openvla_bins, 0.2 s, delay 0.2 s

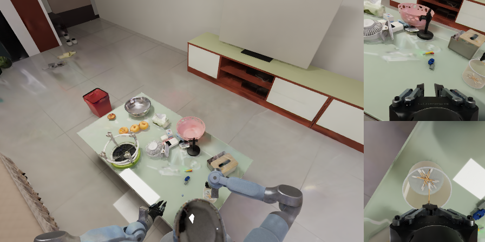R 199 458 1325, 3 45 89, -100 -7 6, 1. L -109 503 1196, 39 -13 91, 92 10 -38, 22. Camera 1387, -1 -69 -73

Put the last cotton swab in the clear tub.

128 145 145 128 128 128 0 128 128 128 128 128 128 55
